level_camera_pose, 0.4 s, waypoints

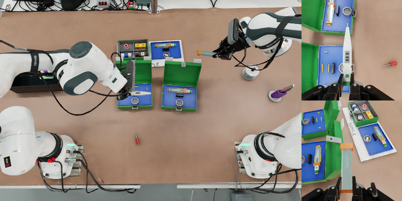R 328 797 550, -57 82 10, 20 2 98, 23. L -115 787 330, 30 96 0, 0 0 -100, 16. Camera 1034, -1 94 35, 100 1 0
R582699388443582510520502598023 L471697333530596500500500400016

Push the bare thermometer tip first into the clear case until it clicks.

R560698361443582507512500599000 L470697331527596500500500400000
